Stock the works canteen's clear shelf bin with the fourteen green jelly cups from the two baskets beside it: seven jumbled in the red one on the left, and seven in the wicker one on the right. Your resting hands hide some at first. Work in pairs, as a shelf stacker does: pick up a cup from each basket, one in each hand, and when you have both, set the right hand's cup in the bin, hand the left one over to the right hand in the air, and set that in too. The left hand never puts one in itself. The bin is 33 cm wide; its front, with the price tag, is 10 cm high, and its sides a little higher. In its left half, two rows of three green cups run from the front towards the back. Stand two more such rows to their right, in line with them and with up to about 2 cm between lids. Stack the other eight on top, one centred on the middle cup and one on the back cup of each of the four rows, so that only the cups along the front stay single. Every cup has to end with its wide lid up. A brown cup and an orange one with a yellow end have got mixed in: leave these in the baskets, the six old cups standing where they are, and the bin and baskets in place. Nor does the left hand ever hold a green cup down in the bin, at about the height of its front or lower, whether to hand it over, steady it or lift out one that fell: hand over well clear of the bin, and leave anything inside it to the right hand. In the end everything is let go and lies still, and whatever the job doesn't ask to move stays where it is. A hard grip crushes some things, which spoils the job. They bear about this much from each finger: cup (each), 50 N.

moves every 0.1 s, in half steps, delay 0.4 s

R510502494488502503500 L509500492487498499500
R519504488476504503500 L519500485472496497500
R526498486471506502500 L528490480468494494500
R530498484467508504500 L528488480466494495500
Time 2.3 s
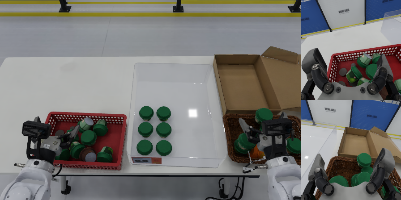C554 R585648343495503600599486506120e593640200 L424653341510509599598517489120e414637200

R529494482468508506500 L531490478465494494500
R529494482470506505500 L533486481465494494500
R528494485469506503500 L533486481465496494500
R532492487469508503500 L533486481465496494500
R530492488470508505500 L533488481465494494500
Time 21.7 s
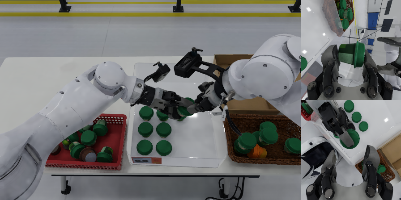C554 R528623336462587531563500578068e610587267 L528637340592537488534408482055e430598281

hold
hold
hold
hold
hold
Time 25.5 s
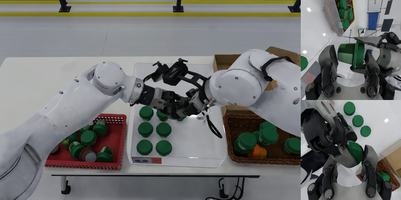C554 R522635341462587531563500578060e607585270 L527637340592537488534408482067e429597280

R526532522497500495490 L432482508499498503500
R525542529496502493490 L432486508
R526548531495502492490 L434500504500496507500
R526548533494502490490 L433516500499492510500
R526552533494504490490 L430526497499490513500
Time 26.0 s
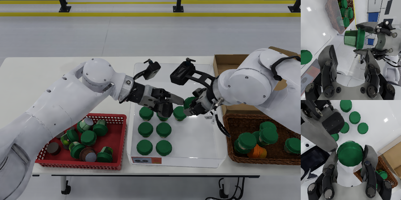C554 R530638344465588530563499578060e607585270 L515634341592538488536408483067e422596279

R519536523496502493490 L454522494499494510500
R519538523495502492490 L455524496499492513500e466506479
R521544534495502489490 L445528495496488517500e458506475
R527554535494504487490 L431530496497486518500
R530554536494504487490 L435528494497486518500
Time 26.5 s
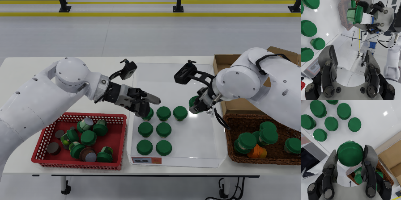C554 R535648351471592528564497576060e602587273 L500636341589544494543411486067e411594275

R526550533494502490490 L439528494497488518500
R521544529495502492490 L445528495498490515500
R519536523496504493490 L460522497499492513500
R512530511 L467516497498492511500
R506526506 L472514497499494510500
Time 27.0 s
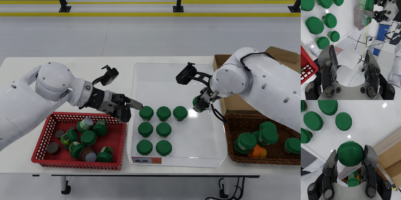C554 R542660360482595524565493576060e593589277 L483643340581558503559419495067e401594269

R503524501 L476512499500496507500
R500520500 L480510498499496506500
R500518500 L483508499499496506500
R497516499 L486508500502498506500
R499516498 L486508500500498504500
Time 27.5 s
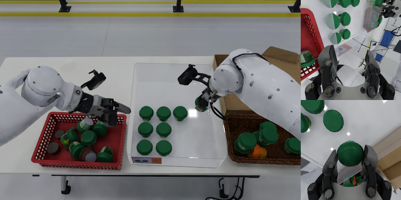C554 R544666363484596524566493575060e588590279 L476647340576564506564424499067e397592266

R500516500 L486508500499496506500
R500514500 L486508500
R496510498 L494504499e500508496
R496506498 L497504499
R496504498
